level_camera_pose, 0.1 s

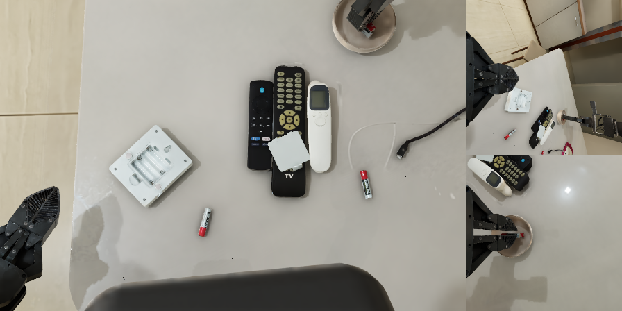R 225 820 369, 0 100 0, 76 0 64, 10. L -220 743 76, 36 47 80, 89 9 -45, 0. Camera 869, 2 98 18, 100 -2 0
R556705342500600500576500564010 L445686269536547580589509455000

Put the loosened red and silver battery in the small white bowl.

R557707342500600499577500564002
